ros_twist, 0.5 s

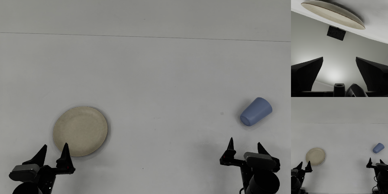R 277 -308 82, 97 -7 -25, 10 99 13, 88. L 239 280 103, 99 -7 -13, 2 95 -33, 73. Camera -34 6 883, 51 1 -86, 3 -100 1

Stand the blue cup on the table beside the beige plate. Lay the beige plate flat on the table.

right_twist: {linear: {x: 0.076, y: -0.040, z: -0.003}, angular: {x: 0.22, y: 0.58, z: -0.35}}
right_gripper: {position: 0.088}
left_twist: {linear: {x: -0.001, y: 0.008, z: -0.031}, angular: {x: -0.48, y: 0.49, z: 0.08}}
left_gripper: {position: 0.061}
